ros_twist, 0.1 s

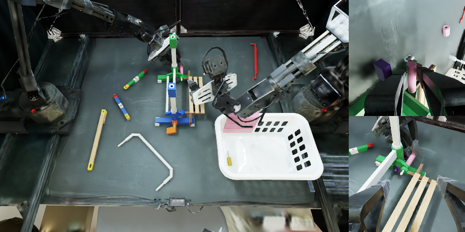R 62 -68 125, 82 44 -37, 48 -88 1, 59. L 192 -8 46, -15 -71 -68, 0 -69 72, 12. Camera -399 -5 674, 50 2 -87, 1 -100 -2

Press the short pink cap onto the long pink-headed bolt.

right_twist: {linear: {x: 0.098, y: -0.087, z: -0.044}, angular: {x: -0.53, y: 0.19, z: -0.30}}
right_gripper: {position: 0.045}
left_twist: {linear: {x: 0.000, y: 0.000, z: 0.000}, angular: {x: -0.02, y: -0.02, z: -0.01}}
left_gripper: {position: 0.008}
